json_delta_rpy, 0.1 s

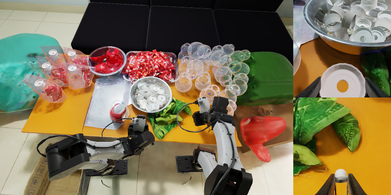R 222 -238 91, 49 21 -85, 21 -97 -12, 15. L 210 56 66, 89 -13 -43, -14 -99 0, 48. Camera -121 43 889, 50 -3 -86, -4 -100 1

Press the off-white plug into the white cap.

{"right": {"position": {"x": 2.0, "y": 13.9, "z": 2.6}, "rotation": {"roll": 0.4, "pitch": 3.4, "yaw": -2.5}, "grip": 0.09}, "left": {"position": {"x": 0.0, "y": -2.3, "z": 1.0}, "rotation": {"roll": 0.2, "pitch": 0.2, "yaw": -1.8}, "grip": 0.42}}
